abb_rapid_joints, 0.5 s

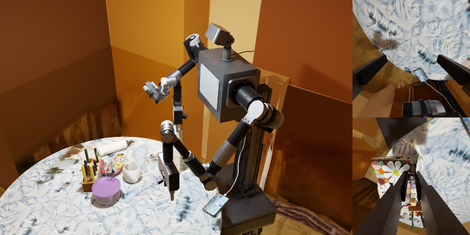R joints 157 -106 -138 -92 59 136 -77, 271 1 288, 1 -1 -100, 28 96 -1, 11. L joints -125 -89 101 -114 -11 148 -17, 463 429 290, 0 2 -100, 0 -100 -2, 82. Camera 782 1414 1386, -28 -78 -56, -94 34 0
T_ROB_R: MoveAbsJ [156.8,-106.4,-137.7,-92.2,59.4,136.0,-77.2], vmax, fine, tool0;
T_ROB_R: g_MoveTo 10.6;
T_ROB_L: MoveAbsJ [-125.0,-89.0,100.8,-114.2,-11.0,148.0,-17.1], vmax, fine, tool0;
T_ROB_L: g_MoveTo 82.0;

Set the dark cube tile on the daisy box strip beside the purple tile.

T_ROB_R: MoveAbsJ [156.7,-105.4,-138.1,-91.6,59.1,134.6,-78.5], vmax, fine, tool0;
T_ROB_R: g_MoveTo 0.0;
